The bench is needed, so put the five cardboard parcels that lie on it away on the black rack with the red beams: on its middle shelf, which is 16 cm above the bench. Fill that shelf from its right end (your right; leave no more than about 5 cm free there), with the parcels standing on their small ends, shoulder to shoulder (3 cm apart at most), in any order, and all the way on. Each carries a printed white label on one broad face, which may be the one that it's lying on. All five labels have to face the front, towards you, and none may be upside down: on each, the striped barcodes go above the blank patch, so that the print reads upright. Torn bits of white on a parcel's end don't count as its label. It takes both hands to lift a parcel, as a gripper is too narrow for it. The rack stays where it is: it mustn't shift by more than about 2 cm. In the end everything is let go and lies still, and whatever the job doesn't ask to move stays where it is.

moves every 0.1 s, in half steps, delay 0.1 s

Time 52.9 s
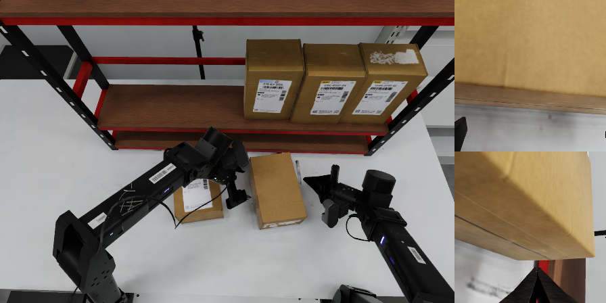C564 R551681315428540556489413549001 L507677309560580499520484403088

R504490509484508537500 L495502490502504504500
R503490507485508535500 L495504490504504505500
R504492505483506534500 L496506488504502505500
R503496502483506534500 L497506489502502504500
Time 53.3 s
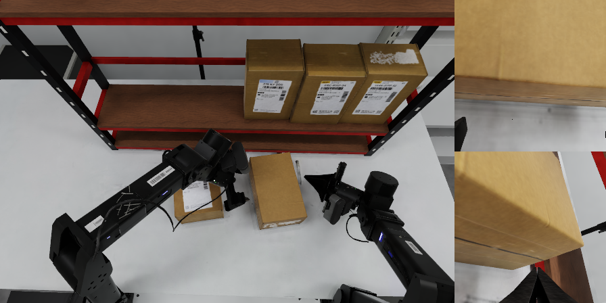C564 R551680316422527556514420558001 L506677307558581501519487403088

R503496502482504532500 L501504491502502504500
R503496499484504530500 L503504492504502505500
R506498499484504530500 L501506491504502505500
R504502498482502529500 L501508491
